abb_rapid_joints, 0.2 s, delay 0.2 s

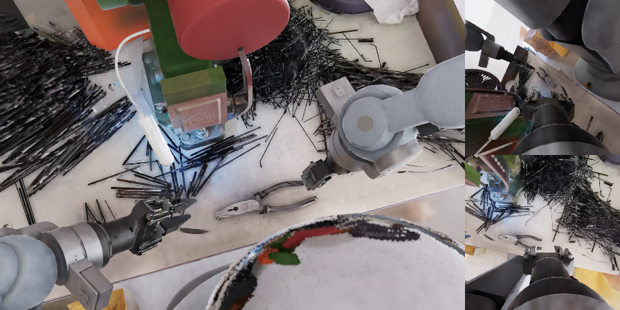R joints -126 -42 63 134 151 -12 46, 240 -172 50, -1 7 -100, 18 -98 -7, 60. L joints 91 -44 -34 -133 28 -31 55, 243 73 94, 19 -76 -62, -52 46 -72, 34. Camera 89 37 943, 26 -7 -96, -26 -97 0
T_ROB_R: MoveAbsJ [-126.1,-41.5,62.7,134.0,150.5,-12.4,46.2], vmax, fine, tool0;
T_ROB_R: g_MoveTo 59.7;
T_ROB_L: MoveAbsJ [91.2,-44.1,-33.5,-132.6,28.2,-31.2,54.7], vmax, fine, tool0;
T_ROB_L: g_MoveTo 34.4;

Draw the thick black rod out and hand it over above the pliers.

T_ROB_R: MoveAbsJ [-127.6,-39.5,65.8,132.3,158.4,-9.4,51.7], vmax, fine, tool0;
T_ROB_R: g_MoveTo 59.9;
T_ROB_L: MoveAbsJ [79.8,-44.0,-20.5,-134.6,34.3,-30.4,55.2], vmax, fine, tool0;
T_ROB_L: g_MoveTo 34.9;
